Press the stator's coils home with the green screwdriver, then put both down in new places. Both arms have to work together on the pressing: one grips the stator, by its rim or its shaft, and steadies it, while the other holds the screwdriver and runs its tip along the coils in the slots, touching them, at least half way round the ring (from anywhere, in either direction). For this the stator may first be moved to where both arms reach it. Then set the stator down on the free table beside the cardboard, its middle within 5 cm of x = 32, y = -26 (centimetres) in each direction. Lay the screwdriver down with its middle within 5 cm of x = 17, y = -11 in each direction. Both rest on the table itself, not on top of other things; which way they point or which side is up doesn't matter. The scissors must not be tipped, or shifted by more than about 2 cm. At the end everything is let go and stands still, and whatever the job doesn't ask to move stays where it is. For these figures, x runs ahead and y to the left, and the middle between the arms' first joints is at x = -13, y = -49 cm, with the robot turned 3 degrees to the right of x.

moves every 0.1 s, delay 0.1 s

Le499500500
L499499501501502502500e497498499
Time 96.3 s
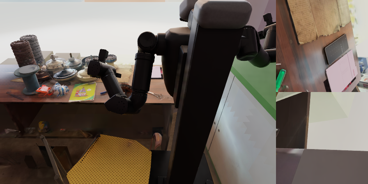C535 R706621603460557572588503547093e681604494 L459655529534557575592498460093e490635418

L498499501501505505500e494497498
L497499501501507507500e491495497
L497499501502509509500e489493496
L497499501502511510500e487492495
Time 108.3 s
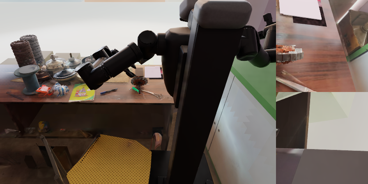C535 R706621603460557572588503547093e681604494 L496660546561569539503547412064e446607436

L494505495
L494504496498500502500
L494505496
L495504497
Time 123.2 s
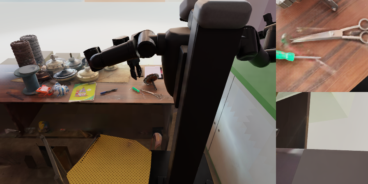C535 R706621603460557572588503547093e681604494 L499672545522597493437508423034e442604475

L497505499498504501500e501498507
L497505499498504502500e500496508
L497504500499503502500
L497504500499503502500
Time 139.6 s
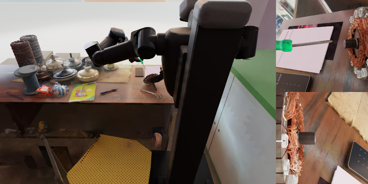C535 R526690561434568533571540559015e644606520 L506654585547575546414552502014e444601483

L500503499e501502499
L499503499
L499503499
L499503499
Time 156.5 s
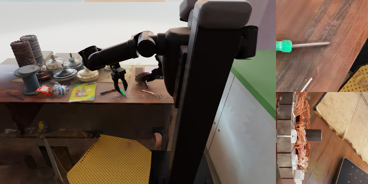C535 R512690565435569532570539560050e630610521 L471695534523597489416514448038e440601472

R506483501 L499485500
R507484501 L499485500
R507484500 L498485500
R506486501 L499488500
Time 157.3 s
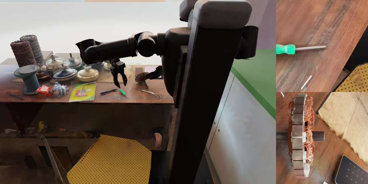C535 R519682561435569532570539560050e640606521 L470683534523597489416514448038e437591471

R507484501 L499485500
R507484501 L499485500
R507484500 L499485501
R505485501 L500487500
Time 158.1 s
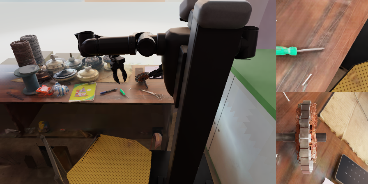C535 R524677559435569532570539560050e646604520 L470675534522597489416514448038e436582471

R499496504
R499498503
R500499501
hold
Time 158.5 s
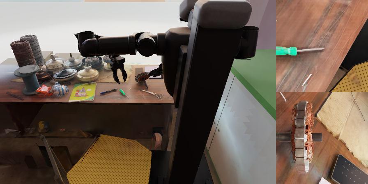C535 R523676560434568532570539560050e646604520 L470675534522597489416514448038e436582471

hold
hold
hold
hold
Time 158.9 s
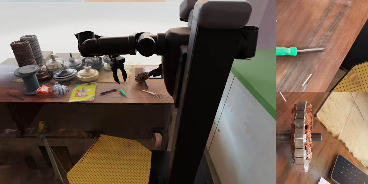C535 R523676560434568533570539560050e646604520 L470675534522597490416514448038e436582471

hold
hold
hold
hold
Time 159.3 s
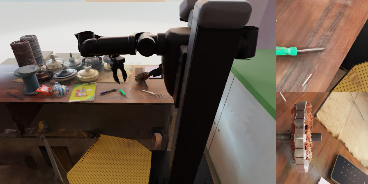C535 R524675560434568533570539560050e646604520 L470675534522597490416514448038e436582471

hold
hold
hold
hold
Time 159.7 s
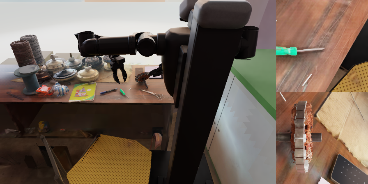C535 R524675560434568533570539560050e646604520 L470675534522597490416514448038e436582471

done
